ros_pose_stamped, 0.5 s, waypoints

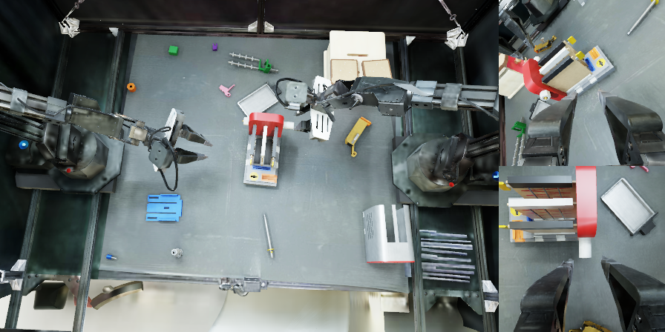R 89 -102 131, 3 50 -86, 100 -6 0, 31. L 0 124 143, -9 -87 -48, -77 37 -52, 24. Camera -277 1 1035, 26 2 -97, 4 -100 -1
right_pose: {position: {x: 0.0892, y: -0.1020, z: 0.1312}, orientation: {x: -0.703, y: -0.662, z: -0.191, w: 0.177}}
right_gripper: {position: 0.0315}
left_pose: {position: {x: -0.0001, y: 0.1244, z: 0.1434}, orientation: {x: 0.347, y: -0.788, z: 0.442, w: 0.251}}
left_gripper: {position: 0.0237}

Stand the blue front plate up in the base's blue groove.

right_pose: {position: {x: 0.0902, y: -0.1031, z: 0.1324}, orientation: {x: -0.703, y: -0.662, z: -0.189, w: 0.177}}
right_gripper: {position: 0.0316}
left_pose: {position: {x: -0.0521, y: 0.1724, z: 0.1034}, orientation: {x: 0.562, y: -0.761, z: 0.234, w: 0.224}}
left_gripper: {position: 0.0226}
